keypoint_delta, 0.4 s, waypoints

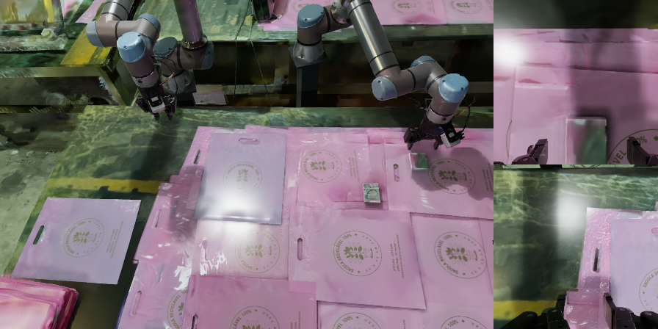R -393 885 825, 0 100 0, 99 0 -12, 43. L 522 1081 758, 0 100 0, 100 0 -9, 84. Camera 1162, -9 82 56, 99 11 0

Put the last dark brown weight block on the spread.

R500500500495500500504500500 L495471664505501519496500478
